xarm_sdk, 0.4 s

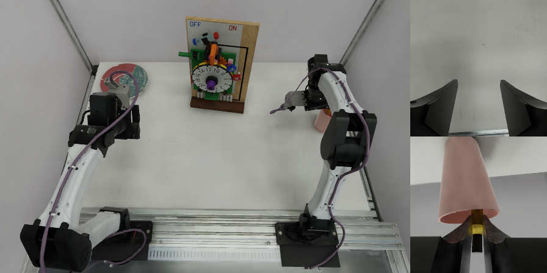R 435 -424 141, 14 -36 -92, 99 5 13, 15. L 286 283 205, 70 -6 -71, -8 -100 0, 60. Camera -169 18 962, 49 2 -87, 1 -100 -1
right.set_servo_cartesian([435.1, -424.2, 140.8, 171.8, 21.1, 90.2])
right.set_gripper_position(144)
left.set_servo_cartesian([286.1, 283.1, 205.0, 179.8, -44.7, -4.4])
left.set_gripper_position(557)

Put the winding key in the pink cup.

right.set_servo_cartesian([432.7, -423.9, 145.7, 170.7, 21.0, 90.1])
right.set_gripper_position(0)
left.set_gripper_position(560)
